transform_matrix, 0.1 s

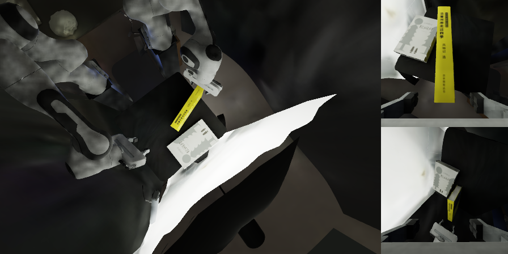R 523 -163 337, 15 74 -66, -82 -28 -50, 78. L 435 232 208, 9 -24 -97, -93 -36 0, 78. Camera 637 26 1209, -6 5 -100, 58 82 0
right matrix: 0.549 -0.822 0.152 0.523 -0.618 -0.276 0.736 -0.163 -0.563 -0.498 -0.660 0.337; gripper: 0.078
left matrix: 0.344 -0.934 0.094 0.435 -0.902 -0.356 -0.244 0.232 0.261 -0.001 -0.965 0.208; gripper: 0.078

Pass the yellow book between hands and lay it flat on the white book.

right matrix: 0.548 -0.823 0.151 0.521 -0.618 -0.276 0.736 -0.163 -0.564 -0.497 -0.660 0.337
left matrix: 0.345 -0.934 0.089 0.432 -0.902 -0.356 -0.245 0.232 0.261 0.004 -0.965 0.207
